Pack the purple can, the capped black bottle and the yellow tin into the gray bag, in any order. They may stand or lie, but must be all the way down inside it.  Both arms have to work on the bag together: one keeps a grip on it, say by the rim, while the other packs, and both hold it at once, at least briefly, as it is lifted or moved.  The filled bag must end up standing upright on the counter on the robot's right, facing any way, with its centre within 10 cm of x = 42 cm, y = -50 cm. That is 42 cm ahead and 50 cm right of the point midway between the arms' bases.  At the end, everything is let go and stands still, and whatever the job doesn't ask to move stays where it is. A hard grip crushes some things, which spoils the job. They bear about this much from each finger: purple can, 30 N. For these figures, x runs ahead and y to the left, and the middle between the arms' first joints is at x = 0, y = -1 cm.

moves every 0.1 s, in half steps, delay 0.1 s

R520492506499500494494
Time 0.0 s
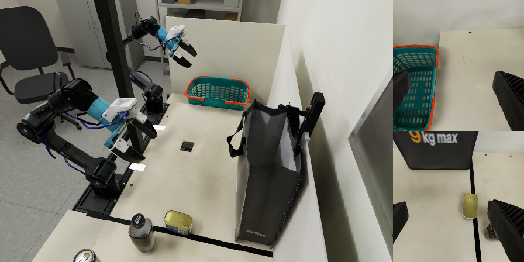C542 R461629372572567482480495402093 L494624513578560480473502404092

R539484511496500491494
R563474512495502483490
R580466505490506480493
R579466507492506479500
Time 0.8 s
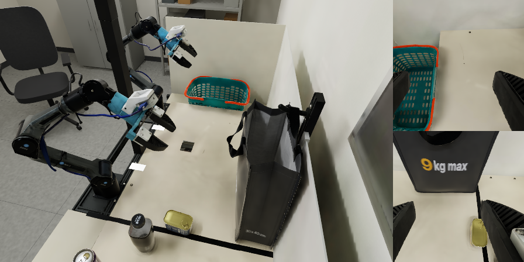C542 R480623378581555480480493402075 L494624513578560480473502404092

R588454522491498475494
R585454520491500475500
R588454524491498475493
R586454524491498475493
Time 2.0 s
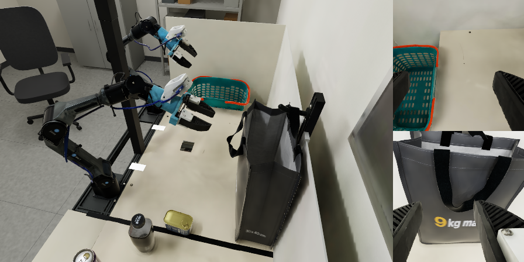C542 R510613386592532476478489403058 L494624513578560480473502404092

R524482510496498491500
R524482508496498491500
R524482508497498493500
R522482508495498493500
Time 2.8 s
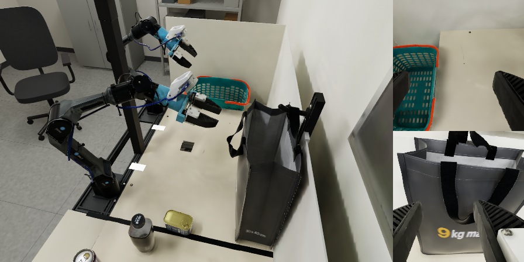C542 R514611387593528476479489403058 L494624513578560480473502404092

R507492503
R506492501
R506492501
R506492501
R506492501
R506492501
R506494501
R504496499
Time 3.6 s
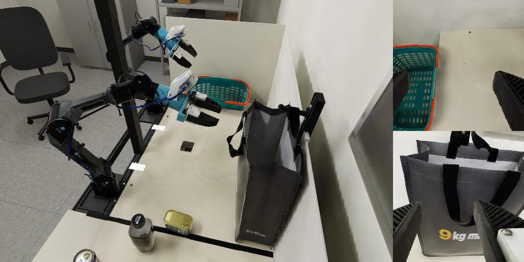C542 R515610388594527477479489403058 L494624513578560480473502404092

hold
hold
hold
R529498490501502504500
R557498481502502508500
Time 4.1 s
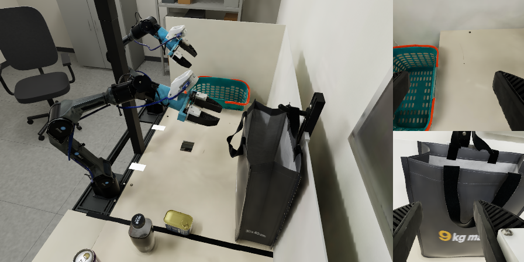C542 R516609387594526476479489403058 L494624513578560480473502404092

R565500479502500510500
R572512482503498514500
R575520485505498515500
R557520491504498511500
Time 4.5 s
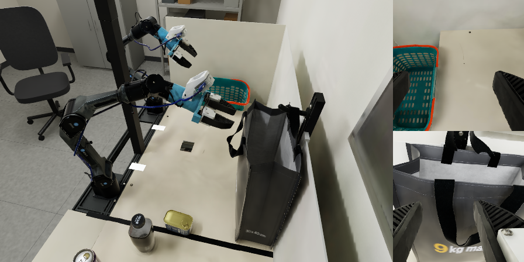C542 R528610383591532475478489403058 L494624513578560480473502404092

R542518496504498509500
R530516496503498507500
R518508499503498504460
R508506500500500502460
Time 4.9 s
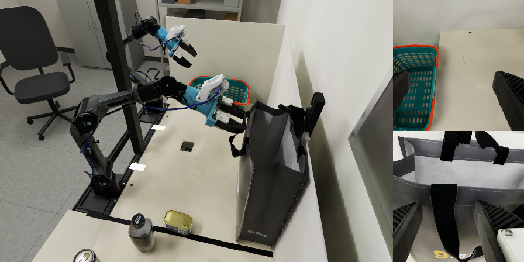C542 R534612381590536476478490403045 L494624513578560480473502404092

R507508505500498502460
R507510503500498502474
R507508503498498502476
R507508503498498502477
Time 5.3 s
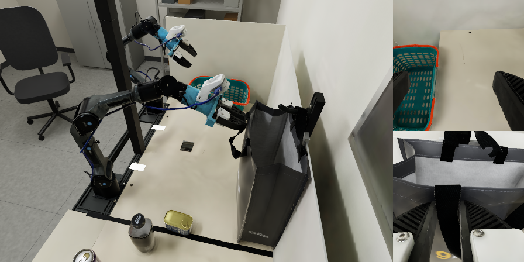C542 R534612382590536476478490403024 L494624513578560480473502404092

R506508501498498502477
R500486502
R496462503
R481460506498498498490
R465460511498498490490
R440476516497498482490
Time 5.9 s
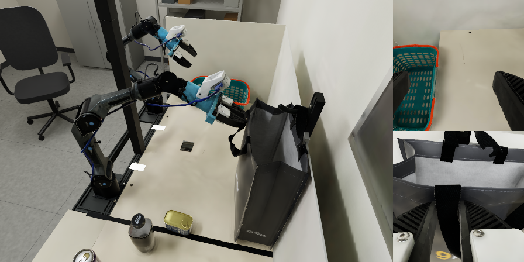C542 R533609381589537476478489403024 L494624513578560480473502404092

R418486520496498478490
R440486518496498480490
R440490518496498478490
R432500519496496478490
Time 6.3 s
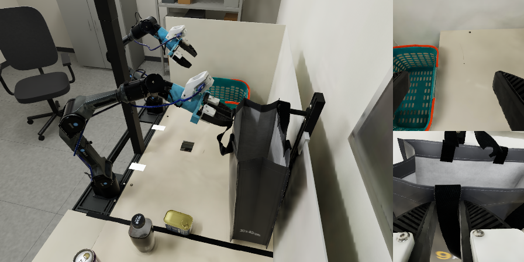C542 R523610383592529474476489404024 L494624513578560480473502404092

R428506530496494478490
R436502537498492480490
R463492560499484486490
R482488575501480494490
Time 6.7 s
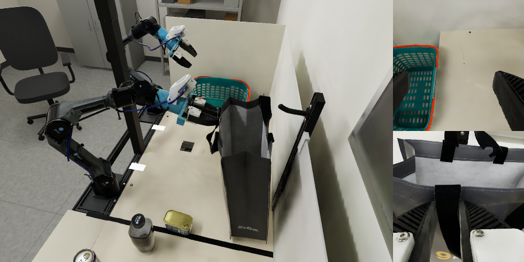C542 R513612390596520478480490403024 L494624513578560480473502404092

R493488571500480498490
R498486572500474502490 L515482483497508496500
R503484579499470506490 L530464468495516493500
R504486575500470508490 L535458462494518491500
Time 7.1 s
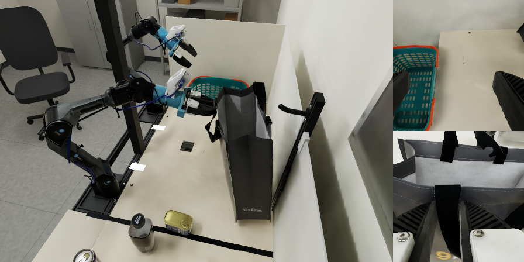C542 R513611402597521491493490401024 L495622512578559478472502404092

R503486579498466509490 L543450451494522489495
R504484581498464511490 L547444446491524487495
R501484567497468507490 L543452457491518487500
R498486572499466506490 L544448455491520485500
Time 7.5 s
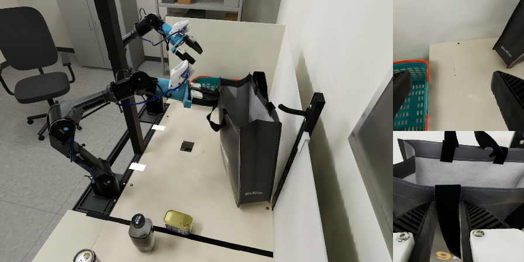C542 R514609414596527508511490401024 L501615504577554467460501408088

R496486572499464504490 L548444452491522485500
R496486562498470502490 L543450459491518487500
R494486564498468500490 L545448457491518485494
R491484567498464500490 L546444454489518486494
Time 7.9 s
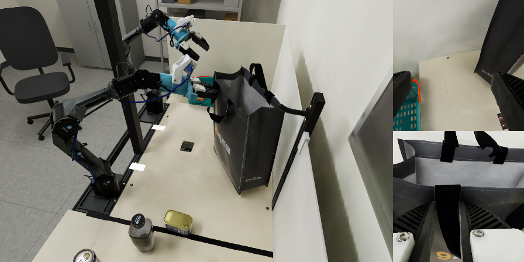C542 R513610424592532523528490404024 L507608498576548457451500413085

R491484557498468498490 L541450461489516486500
R490484561502466498490 L543448457489518486500
R490484565502464498490 L548444452489520484500
R492482554499470496490 L541448461489516486500
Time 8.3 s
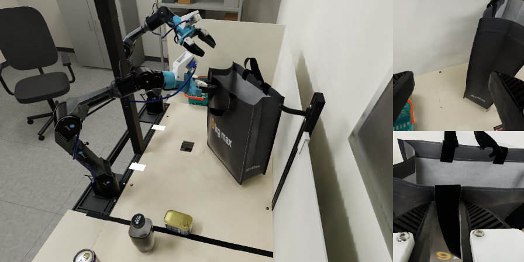C542 R512610433585534539545489411024 L513600491574541447442500418082

R491486559502468498490 L543448461489516484494
R493494556500470498490 L543452461487514486494
R492498554498470498490 L539448462489514484500
R494496540500478500490 L527462472490510490500
